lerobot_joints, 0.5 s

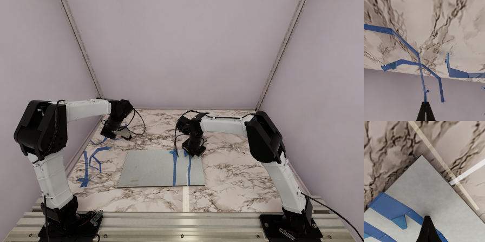R joints 50 132 106 -61 -1 90, 297 -55 25, 3 5 -100, -65 -75 -6, 0. L joints -18 110 83 -60 -36 76, 378 389 99, 22 55 -81, -98 10 -20, 1. Camera -160 7 647, 77 -1 -64, 0 -100 2
{"right_j1.pos": 49.8, "right_j2.pos": 132.0, "right_j3.pos": 106.3, "right_j4.pos": -61.3, "right_j5.pos": -0.6, "right_j6.pos": 90.1, "right_grip.pos": 0, "left_j1.pos": -17.7, "left_j2.pos": 110.1, "left_j3.pos": 82.6, "left_j4.pos": -59.8, "left_j5.pos": -36.2, "left_j6.pos": 76.3, "left_grip.pos": 1}

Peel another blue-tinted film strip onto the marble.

{"right_j1.pos": 49.9, "right_j2.pos": 134.7, "right_j3.pos": 104.3, "right_j4.pos": -59.2, "right_j5.pos": -0.4, "right_j6.pos": 90.1, "right_grip.pos": 0, "left_j1.pos": -17.0, "left_j2.pos": 112.9, "left_j3.pos": 80.2, "left_j4.pos": -57.1, "left_j5.pos": -37.4, "left_j6.pos": 77.3, "left_grip.pos": 0}
